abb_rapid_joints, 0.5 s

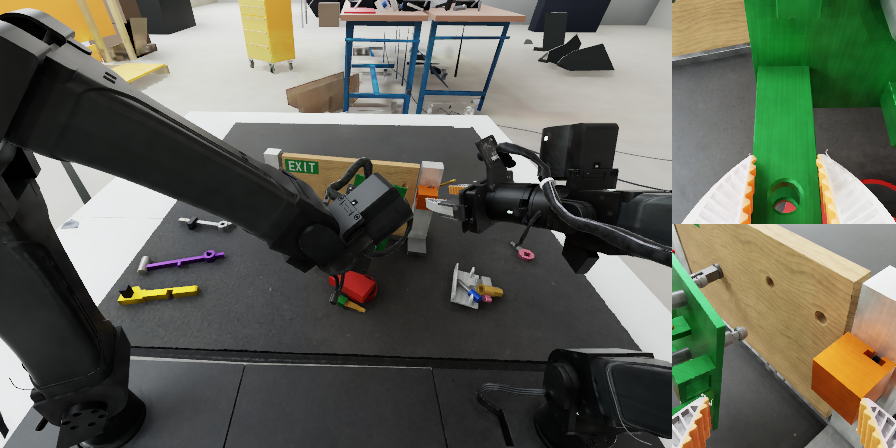R joints 7 57 26 1 -34 -18, 301 -180 193, 71 57 -41, 63 -78 0, 60. L joints -62 98 53 -13 -41 -33, 268 -8 115, 76 -7 -64, -24 -95 -18, 24. Camera -123 -2 487, 76 2 -65, 2 -100 0
T_ROB_R: MoveAbsJ [6.5,56.6,25.9,0.7,-33.6,-17.5], vmax, fine, tool0;
T_ROB_R: g_MoveTo 59.9;
T_ROB_L: MoveAbsJ [-62.4,97.8,53.1,-13.2,-41.3,-32.9], vmax, fine, tool0;
T_ROB_L: g_MoveTo 24.0;

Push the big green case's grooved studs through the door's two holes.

T_ROB_R: g_MoveTo 60.1;
T_ROB_L: MoveAbsJ [-63.9,107.7,52.3,11.5,-45.5,-35.1], vmax, fine, tool0;
T_ROB_L: g_MoveTo 7.1;
